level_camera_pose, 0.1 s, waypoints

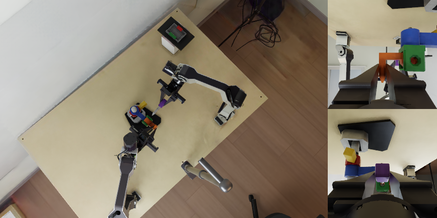R -2 1317 285, -50 64 -58, 76 -1 -66, 22. L -47 1305 152, 57 51 65, -76 1 66, 12. Camera 1495, 0 98 19, 100 0 0
R500829321450564442576499434022 L488826288557551565424501566012

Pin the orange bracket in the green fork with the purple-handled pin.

R500829321450564441576499434006 L488827289557551565425501566000
